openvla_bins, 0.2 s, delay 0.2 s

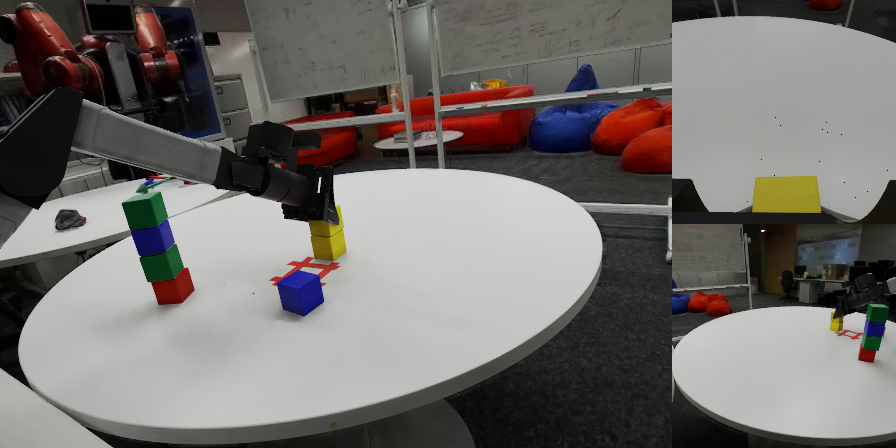R -23 -7 816, 56 11 82, 82 5 -57, 47. Camera 328, -16 -93 -32

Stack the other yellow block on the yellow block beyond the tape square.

128 128 128 128 128 128 254
